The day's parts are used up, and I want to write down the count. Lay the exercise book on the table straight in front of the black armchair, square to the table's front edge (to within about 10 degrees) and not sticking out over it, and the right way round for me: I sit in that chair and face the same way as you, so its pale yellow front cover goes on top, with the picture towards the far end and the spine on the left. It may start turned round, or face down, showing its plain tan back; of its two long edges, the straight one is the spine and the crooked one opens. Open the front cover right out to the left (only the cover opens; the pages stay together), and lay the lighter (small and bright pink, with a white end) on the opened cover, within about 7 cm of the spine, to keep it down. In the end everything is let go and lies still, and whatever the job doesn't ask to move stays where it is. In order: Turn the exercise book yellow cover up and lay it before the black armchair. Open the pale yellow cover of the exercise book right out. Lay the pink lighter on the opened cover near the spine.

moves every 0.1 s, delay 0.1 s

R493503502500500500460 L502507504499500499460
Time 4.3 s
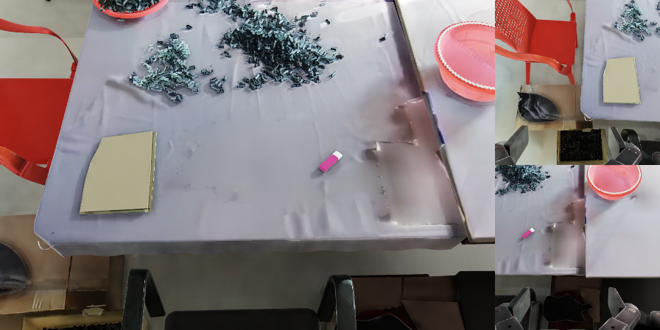C556 R614613333495587548600504503089e608568182 L389617338500589547600497506089e414565190

R487507505499500500460 L505513508498500499460
R475513509498500500460 L509525515495501498460
R465518513498500501460 L514534522494501497464
R461519515498500501460 L518538525493501496475
R458521517498500501460 L520541527493501495485
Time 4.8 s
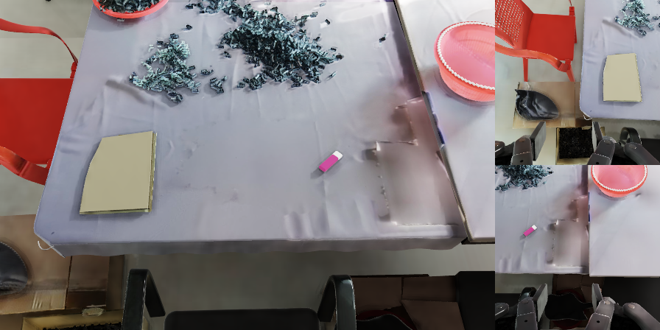C556 R606617335496589546600503503046e609565184 L390624341501591542600496505046e412559196

R458521517498500502460 L520542528492501495494
R457521518498501502464 L520541528492500495500
R467516514498501502474 L517530523494500496500
R467516514498501502484 L517528525494499496500
R465516515498501502494 L518528526494499496500
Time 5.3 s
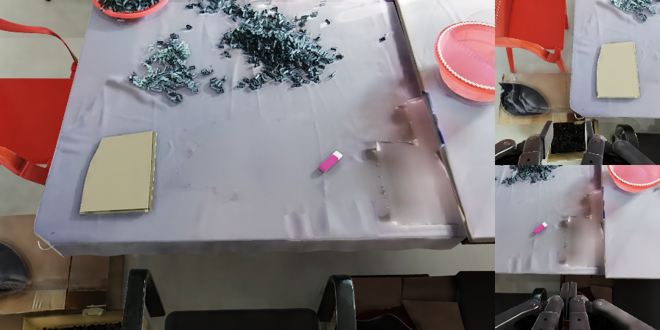C556 R593624339496590543600503504000e609557192 L395639349506594534600492503040e408548212

R459517517 L519532529493499496500
R466513514 L516526524494499496500
R465513515498500502500 L517529526493499496500
R463513516497500502500 L517531527493499496500
R458515518497500502500 L519535530493500496500
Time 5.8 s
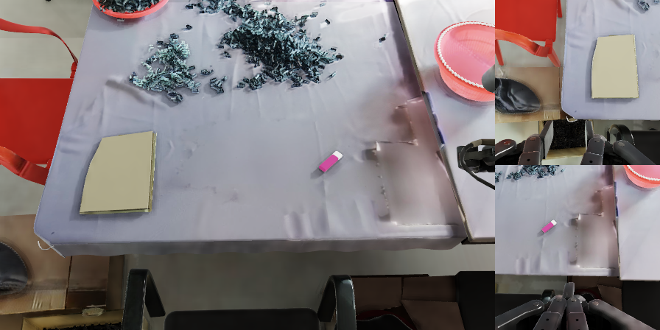C556 R581631343496591541600503504000e608551201 L400651355510596527599489504040e405541229

R465512516 L516528525494500496500
R464514517498501502500 L516530526494500496500
R462515517498501502500 L516532528494500496500
R458517518497501502500 L517535530493501496500
R465513515497501502500 L513528525495501497500
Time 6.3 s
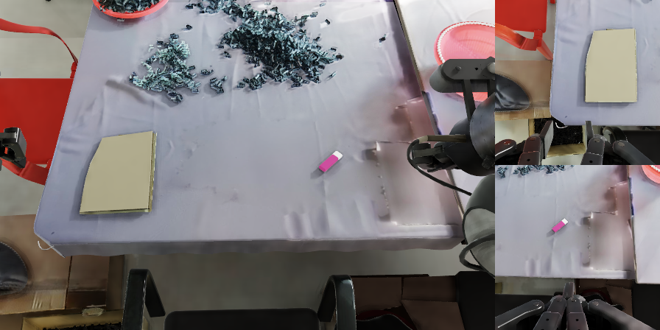C556 R569637347496592538600503504000e605545212 L405663363513597519599485505040e404539248

R463514516497501502500 L513531527495501497500
R461515518497501503500 L514533528494502496500
R456517519497501502500 L515536529494502496500
R465514516498501502500 L512529525495502496500
R464516517498500502500 L513532525495502497500
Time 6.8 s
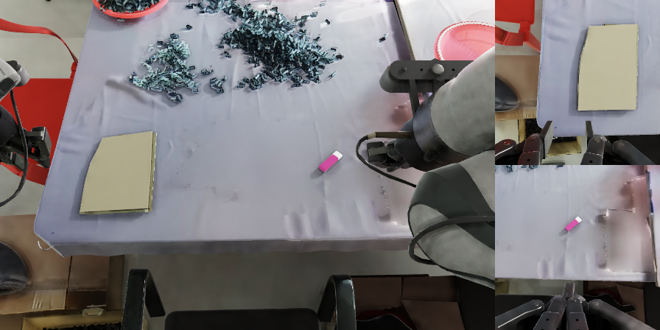C556 R556643351495594535600504505000e601541225 L409675370517598511598482506040e404541267

R464516518498501501500 L515534526494502496500
R460518520498501501500 L517537528494502496500
R469514518 L515529523495502497500
R468515519498501501500 L517529519496502497500
R467516520 L519528516496502497500
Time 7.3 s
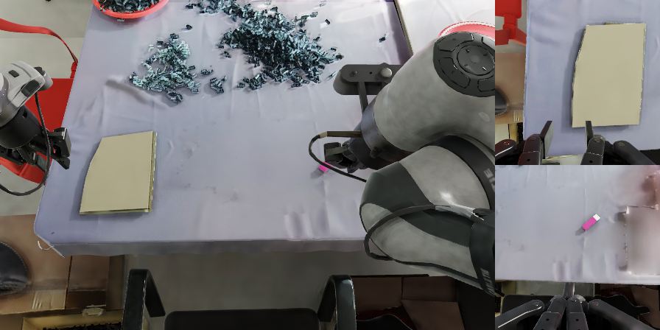C556 R543649355494595532600505505000e597539238 L413687377520598505598480507040e405546283

R462518522498501500500 L521529514497502497500
R469514518 L517522511498501498500
R467515519498500501500 L514517509
R465516520498500501500 L512513507
R460518521498501501500 L512510506
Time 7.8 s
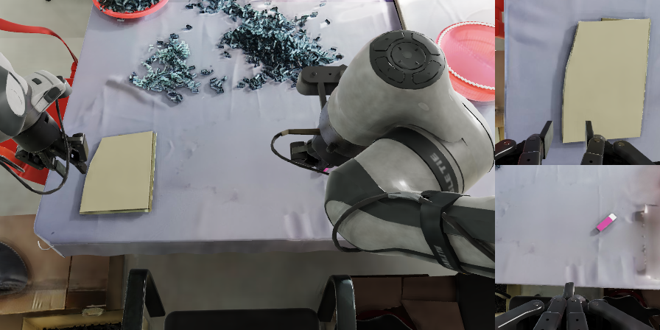C556 R532655359494595529600505505000e593540251 L417695380521598501597479507040e406550292

R468514518 L510507505
R466516518498501501500 L508504504
R465517519497501501500 L506501504
R460519520497501501500 L505499504
R468515515497501501500 L504499503
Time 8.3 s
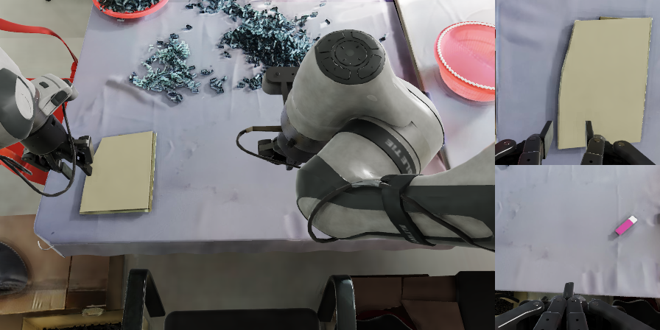C556 R519661364493596527600506505000e591543266 L419697380522598501597478507040e407552294

R467517515497501500500 L504499502
R465517515496501499500 L502500501
R460518516496501499500
R469514514497501499500
R469516516497501499500
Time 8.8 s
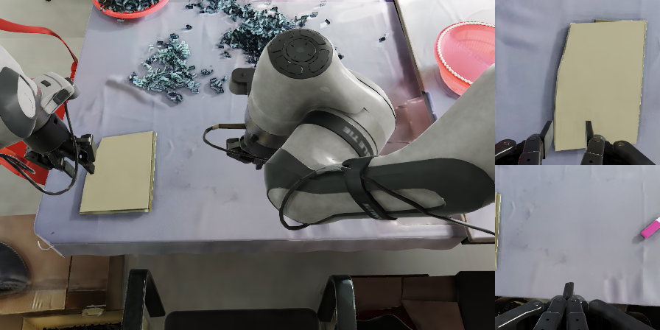C556 R506668368491597524599508506000e587548279 L420697381522597502597478506040e407552294

R468518517497501498500
R463520519497501498500
R471516515498501498500
R469517516498502498500
R468518518498502498500
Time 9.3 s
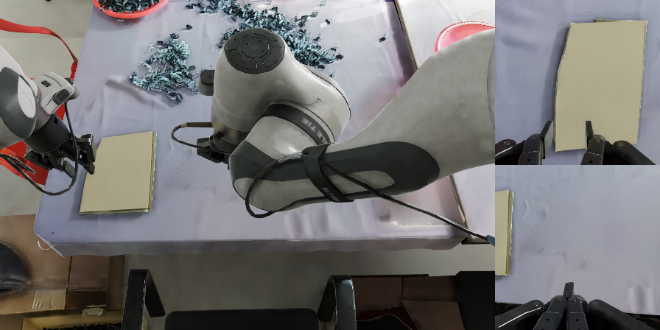C556 R494674371490597521599508506000e581556289 L420697381522597502597478506040e407552294

R463520520497502498500
R471516516498501498500
R469518517498501498500
R468519518498501498500
R463520520498501498500
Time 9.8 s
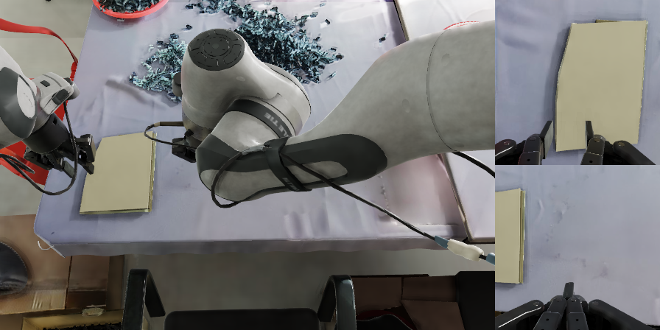C556 R482680375490598517599509506000e574566297 L420697381522597502597478506040e407552294

R471516517498501497500
R469518517498501497500
R468520518498501498500
R465521519
R473517516
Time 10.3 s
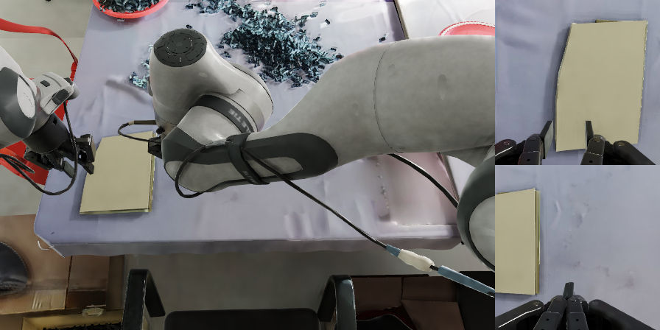C556 R470686379490598514599509506000e566577302 L420697381522597502597478506040e407552294

R476518514
R481517512499501497500
R483516510499500497500
R485515509
R487513508
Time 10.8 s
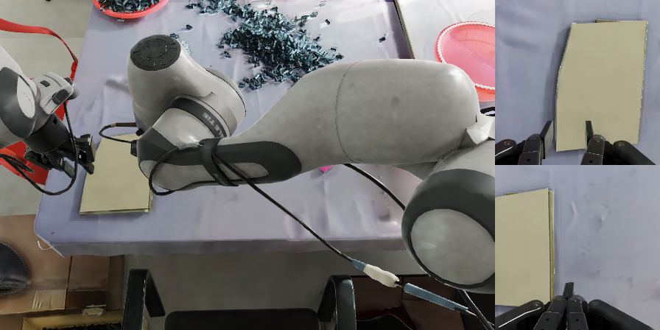C556 R462693382490599513599509505000e560588305 L420697381522597502597478506040e407552294

R491510507
R494509506
R496508505
R496508504
R497508503
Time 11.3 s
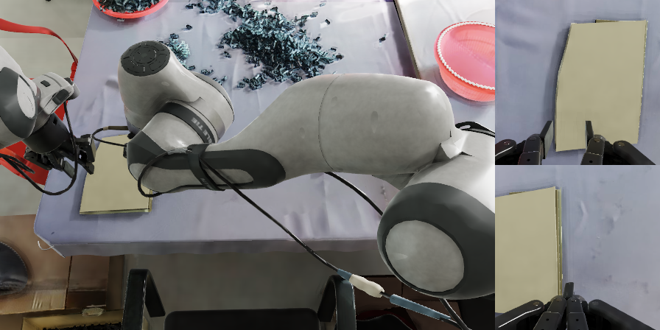C556 R458696383490599513599510504000e556594305 L420697381522597502597478506040e407552294

R498507503501499497500
R500504503501499497500
R502502503500499497500
R503500503
R503500503
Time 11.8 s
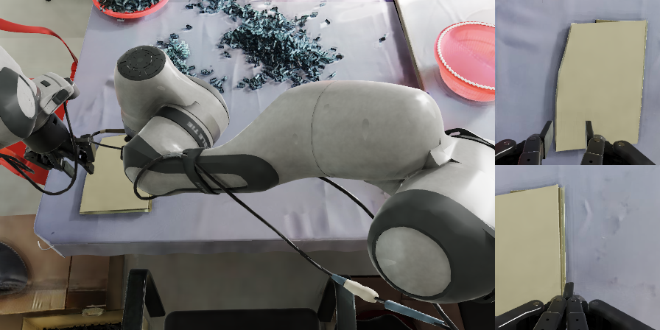C556 R457698383491599513600509504000e555596305 L420697381522597502597478506040e407552294

R502500502
hold
hold
hold
hold
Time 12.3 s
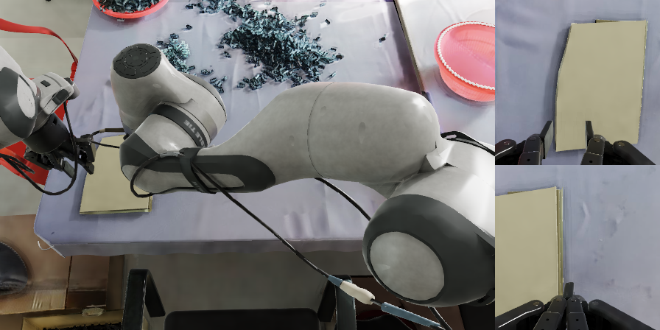C556 R458698383493599513600507505000e554598305 L420697381522597502597478506040e407552295

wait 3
R499507502 L500507503
R499513504 L500513506499501500500
R498522506500499501500 L500521508
R497526507 L500526509
R495525507 L500526510
